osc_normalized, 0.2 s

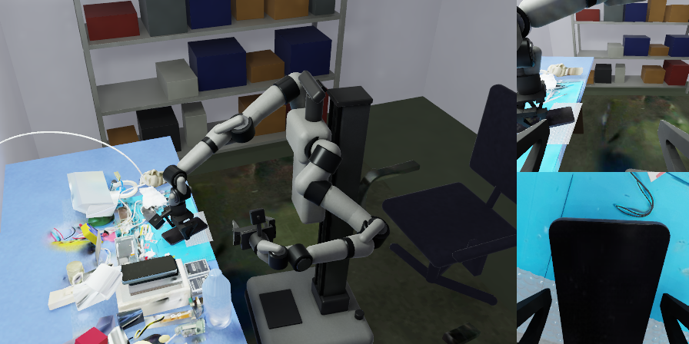R 524 50 22, 0 0 -100, 47 -88 0, 89. L 314 255 198, 13 -99 0, -99 -13 1, 89. Base. Camera 555 1494 1249, -18 -81 -56, -98 22 0

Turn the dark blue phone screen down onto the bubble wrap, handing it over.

[0.003, -0.003, 0.001, 0.000, 0.000, 0.000, -0.95, 0.000, 0.000, 0.000, 0.000, 0.000, 0.000, -0.97, 0.000, 0.000, 0.000]
